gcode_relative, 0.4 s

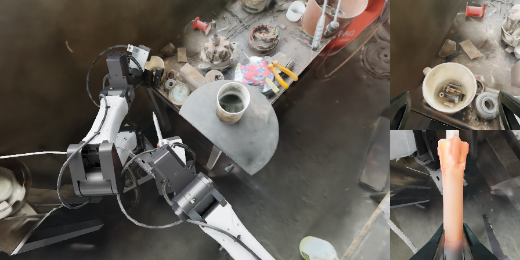R 18 52 195, 0 45 -89, 84 -49 -25, 18. L 244 384 119, 79 26 -55, 32 -95 1, 98. Camera 9 -56 849, 22 20 -96, 67 -74 0

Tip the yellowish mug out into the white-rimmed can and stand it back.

T1 G91 G1 X-3.0 Y-8.8 Z-4.4 A-0.5 B-0.3 C1.4 S4.1
T2 G91 G1 X0.1 Y-0.2 Z1.4 A0.1 B-0.4 C-0.1 S98.2
